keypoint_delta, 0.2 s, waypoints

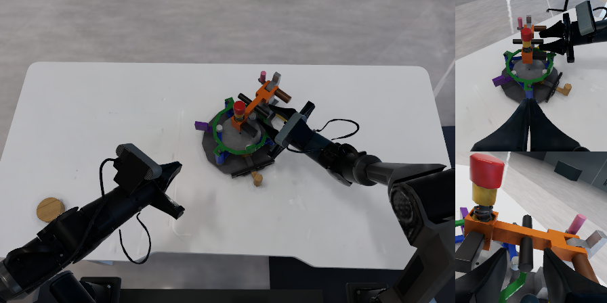R 85 729 408, -69 24 69, 62 -30 72, 34. L -109 616 232, 54 53 66, 78 0 -63, 0. Camera 852, -1 92 40, 100 1 0

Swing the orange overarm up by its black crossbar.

R496504505499504497505503504 L500500500500500500500500500
